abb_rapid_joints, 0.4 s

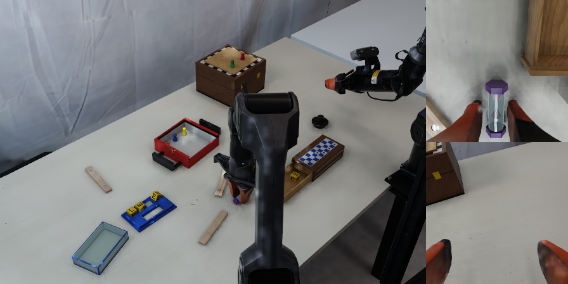R joints -30 94 -15 -31 -49 23, 322 -388 106, 89 -8 -45, -19 -96 -20, 71. L joints -32 115 -65 -3 45 51, 264 77 17, 0 1 -100, -100 -2 0, 20. Camera -301 715 870, 56 -54 -63, -70 -72 0
T_ROB_R: MoveAbsJ [-30.1,94.1,-14.6,-30.7,-48.8,22.8], vmax, fine, tool0;
T_ROB_R: g_MoveTo 70.6;
T_ROB_L: MoveAbsJ [-31.7,115.5,-64.7,-2.7,45.5,51.4], vmax, fine, tool0;
T_ROB_L: g_MoveTo 19.8;

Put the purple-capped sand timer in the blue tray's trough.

T_ROB_R: g_MoveTo 71.3;
T_ROB_L: MoveAbsJ [-30.8,112.7,-66.0,-2.5,49.5,52.0], vmax, fine, tool0;
T_ROB_L: g_MoveTo 3.6;
